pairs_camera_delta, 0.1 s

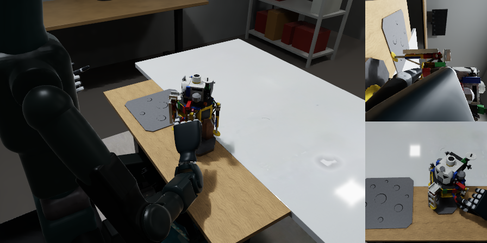R -10 -4 1020, -25 -52 82, 0 -84 -54, 12, tips -31 65 213, -23 96 206, -28 67 143, -46 80 131, -69 90 130. L -374 -204 1121, 76 -55 -35, 38 -6 92, 69, tips 2 45 218, -3 133 213, 16 74 153, 34 84 140, 58 94 142. Camera 747, -1 -81 -58

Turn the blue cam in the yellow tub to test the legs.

R: position x=-8 y=-4 z=+6 rotation rx=+0.4 ry=+6.2 rz=+3.7 grip=-12 thumb thumb_x=+0 thumb_y=+0 thumb_z=+0 index index_x=+0 index_y=+0 index_z=+0 middle middle_x=+0 middle_y=+0 middle_z=+0 | L: position x=+0 y=+0 z=+0 rotation rx=+0.0 ry=+0.0 rz=-0.1 grip=+4 thumb thumb_x=+0 thumb_y=+0 thumb_z=+0 index index_x=+0 index_y=+0 index_z=+0
